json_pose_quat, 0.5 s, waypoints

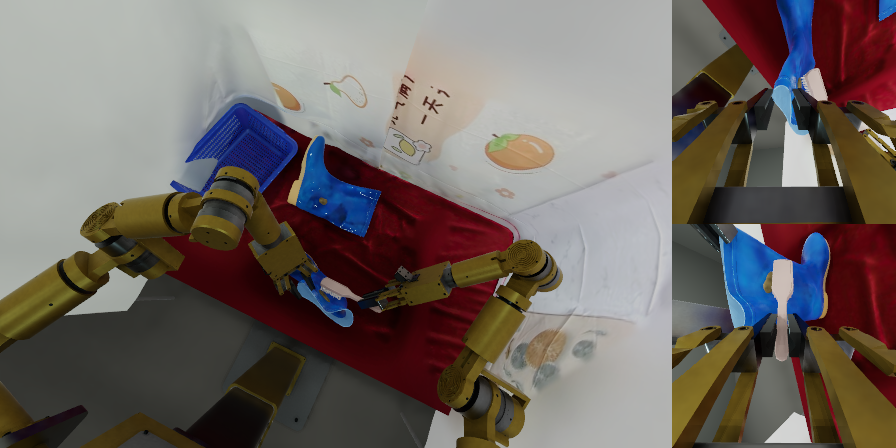R 407 -167 235, -49 53 -69, 71 -23 -67, 12. L 367 -16 278, -27 -34 -90, 86 -51 -6, 25. Camera 386 -87 1082, 19 8 -98, 43 -90 1
{"right": {"position": [0.407, -0.167, 0.235], "rotation": [0.385, -0.780, -0.489, 0.071], "gripper": 0.012}, "left": {"position": [0.367, -0.016, 0.278], "rotation": [0.081, 0.846, 0.486, -0.204], "gripper": 0.025}}

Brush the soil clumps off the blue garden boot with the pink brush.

{"right": {"position": [0.408, -0.167, 0.234], "gripper": 0.000}, "left": {"position": [0.366, -0.009, 0.281], "rotation": [0.078, 0.840, 0.488, -0.224], "gripper": 0.000}}
